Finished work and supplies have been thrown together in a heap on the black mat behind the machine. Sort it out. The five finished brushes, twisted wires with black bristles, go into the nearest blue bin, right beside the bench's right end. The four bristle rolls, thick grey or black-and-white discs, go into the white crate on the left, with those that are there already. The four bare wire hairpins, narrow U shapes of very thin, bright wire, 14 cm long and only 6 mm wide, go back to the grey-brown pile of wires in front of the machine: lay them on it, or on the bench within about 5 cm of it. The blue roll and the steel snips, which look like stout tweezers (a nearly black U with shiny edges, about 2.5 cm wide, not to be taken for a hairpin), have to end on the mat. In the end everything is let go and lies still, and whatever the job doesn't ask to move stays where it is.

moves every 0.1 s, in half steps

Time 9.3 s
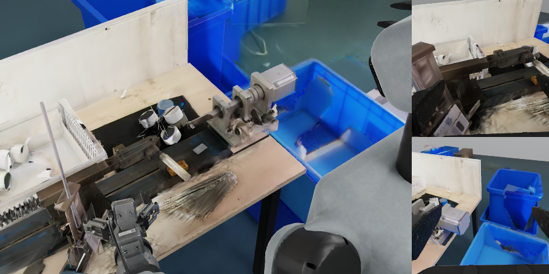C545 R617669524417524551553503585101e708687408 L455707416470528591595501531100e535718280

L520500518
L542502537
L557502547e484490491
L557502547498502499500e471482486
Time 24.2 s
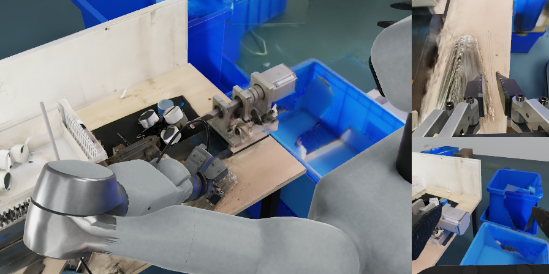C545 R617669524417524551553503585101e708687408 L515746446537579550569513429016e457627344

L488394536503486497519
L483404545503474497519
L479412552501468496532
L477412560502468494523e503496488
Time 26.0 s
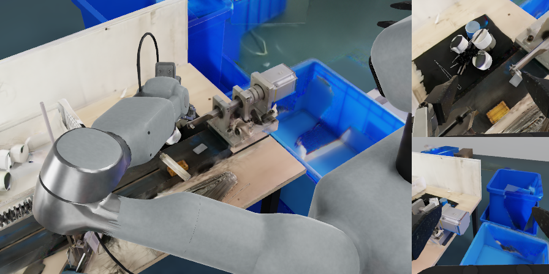C545 R617669524417524551553503585101e708687408 L480717487496577563600505500074e459625354

L390544566491442493500e503538584
L403554549488442492500e505546585
L422562532484444489500e509550579
L444568515483450487500e511550572
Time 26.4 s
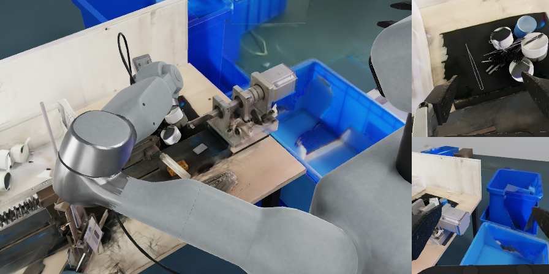C545 R617669524417524551553503585101e708687408 L461729494478584549591501541074e461633370

L464566502482458489500e512548562
L479558494482464489500e512544551
L491546493486474490500e510534538
L497528497491486493500e506522523
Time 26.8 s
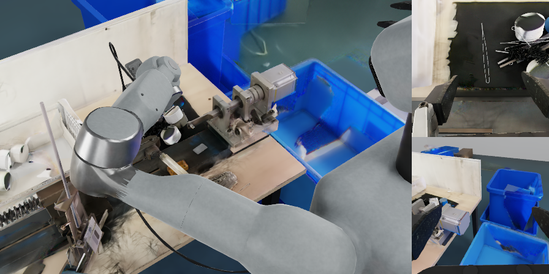C545 R617669524417524551553503585101e708687408 L457740493475591533580500560074e463641380

L498512499497494497500e502510509
hold
hold
hold
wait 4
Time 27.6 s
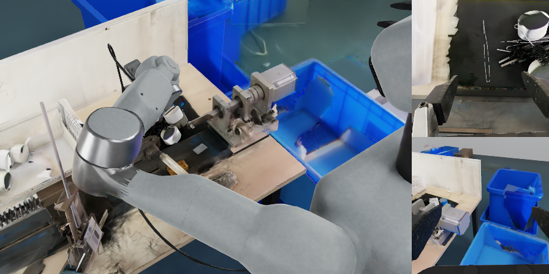C545 R617669524417524551553503585101e708687408 L457741493475591532579500562074e463642381

L491524510500500500460
L484548520500500500460
L479562521499500502460
L478562521499500502476
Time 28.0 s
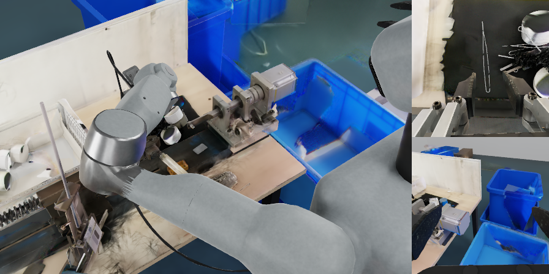C545 R617669524417524551553503585101e708687408 L454749497475591533579500561028e465647385

L478558521498500499488
L478552519
L482536512
L488532505
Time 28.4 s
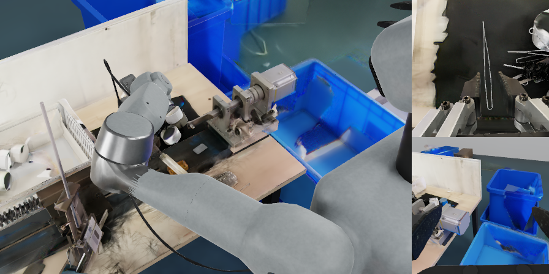C545 R617669524417524551553503585101e708687408 L451758501475591532579500561021e467653390

L490530506
L495530505
L495524503
L496518501
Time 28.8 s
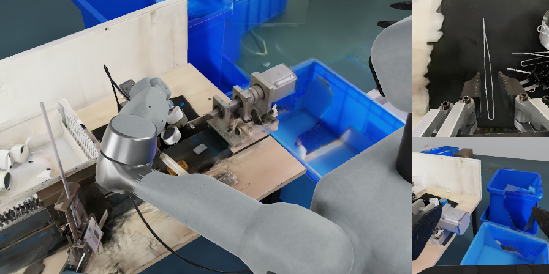C545 R617669524417524551553503585101e708687408 L450764502475591532579500561021e469656392

L496516499
L498516499
L498516499
L498514499
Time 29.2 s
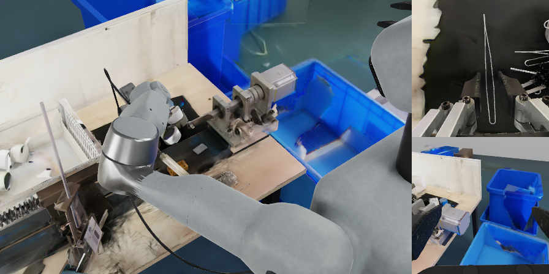C545 R617669524417524551553503585101e708687408 L450766502475591532579500561021e469657393

L498508499500500500479
L499508498500500500479
L503508497500500500489
L503506497
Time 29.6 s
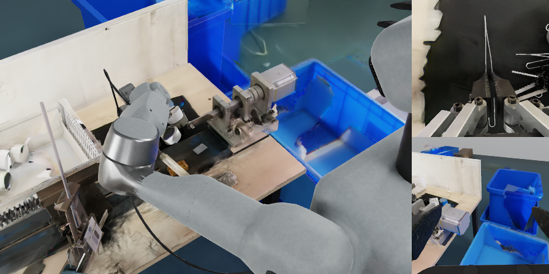C545 R617669524417524551553503585101e708687408 L449767502475591533578500562005e469658393

L503506497
L501506496
L501504496
L501504496
L503504497
L503504497
L501484496
L501466496
L501438498
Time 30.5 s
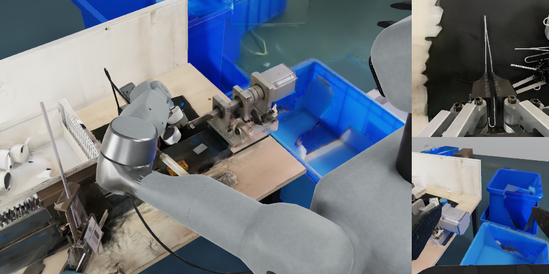C545 R617669524417524551553503585101e708687408 L451764501475592531579500561005e468656392

L500416500
L504400499
L507394498
L504388499
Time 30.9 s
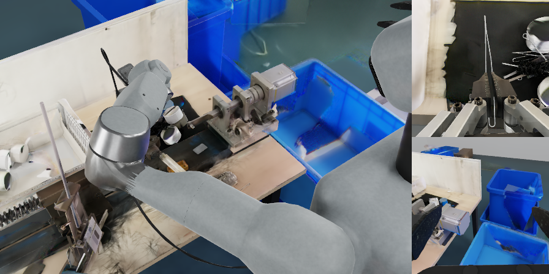C545 R617669524417524551553503585101e708687408 L452747499475592531579501562005e466646387

L505386497
L505386497
L505386497
L502426501
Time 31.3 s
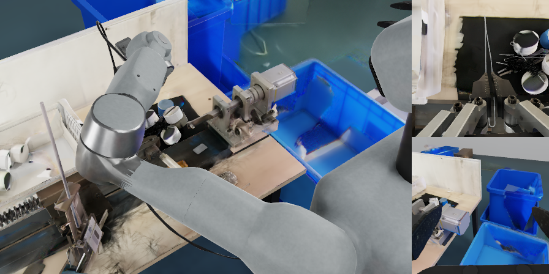C545 R617669524417524551553503585101e708687408 L453727497475592531579500562005e465637383

L496468505e496496493
L498494501e497508497
L498494501
L497492503
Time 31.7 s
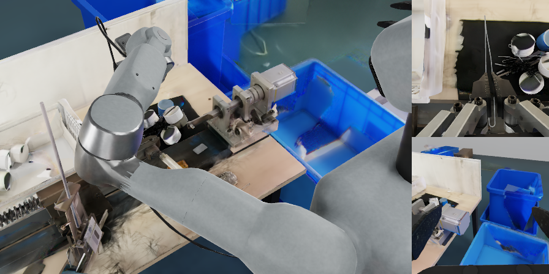C545 R617669524417524551553503585101e708687408 L453725497475592532579500561005e465637382

L497492503
L498492501
L498494501
L498496501
hold
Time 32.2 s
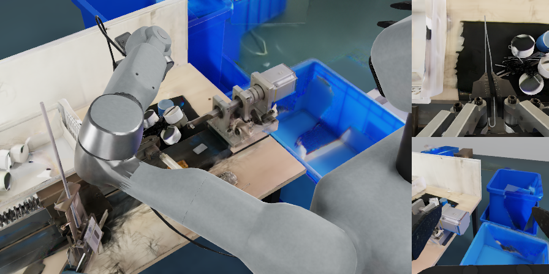C545 R617669524417524551553503585101e708687408 L453725497475591532579500562005e464636381

hold
L518488482
L535476464
L555470461500506500496
L560472463501512502496
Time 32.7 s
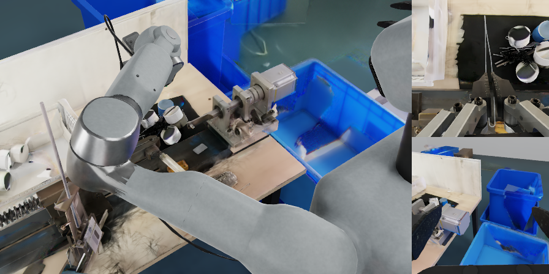C545 R617669524417524551553503585101e708687408 L460720491475591532580501560005e463634376

L562476464501524504496e483498458
L562480464500534506496e482500453
L566486465501536504496
L569490463501536504496
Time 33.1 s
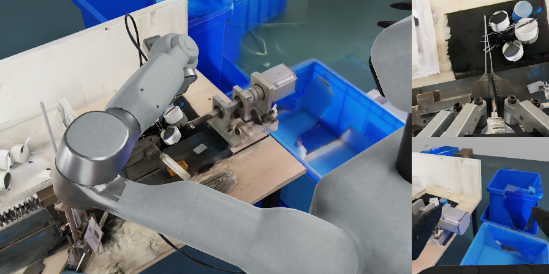C545 R617669524417524551553503585101e708687408 L472716484478590538591504541005e460632367

L567492463501536504496
L567498463500536506496
L567504463500536506496e502468469
L567510461500536506496e506460471
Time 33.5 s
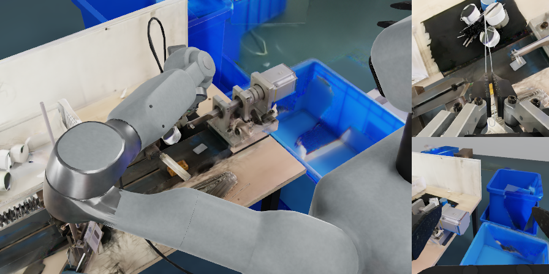C545 R617669524417524551553503585101e708687408 L485716477485588545598508516005e459630360

L558516458500534508496
L560524459498536506496
L560532459498536506496e504482480
L558538458499534504496e506474485
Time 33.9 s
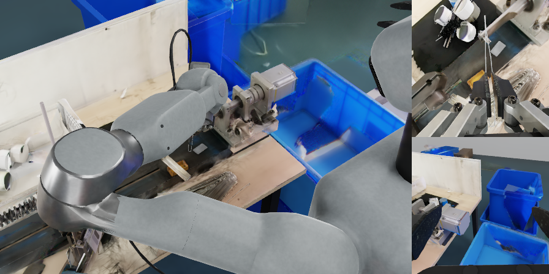C545 R617669524417524551553503585101e708687408 L497720470493587548599513490005e459627355

L551540458498534506496
L548544462498534506496
L548552462498536506496e506486502
L546558461498536506496e510476509
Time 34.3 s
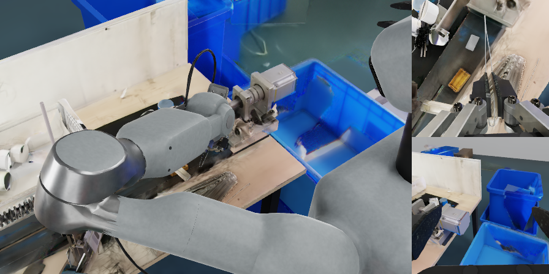C545 R617669524417524551553503585101e708687408 L507728464501587550592519465005e459625354

L538558463498534508496
L537560465498534506496
L536564467496534505496e513482529
L533568466496534505496e518474540
